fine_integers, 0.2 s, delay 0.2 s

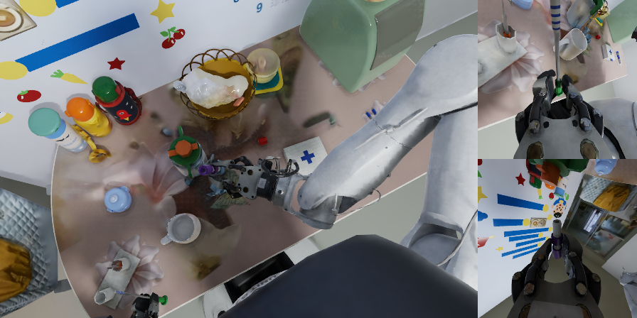R 365 -51 267, 77 61 -19, -63 70 -33, 20. L 202 254 109, 68 -53 -51, -23 -81 54, 12. Camera 213 -20 914, 22 -14 -97, -54 -84 0
36532,-5078,26737,-8554,15479,2361,2045,20210,25395,10874,23001,94,10242,1180

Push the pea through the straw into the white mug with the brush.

37195,-3930,25622,-9580,13977,608,0,19992,24212,11924,22835,785,8291,0
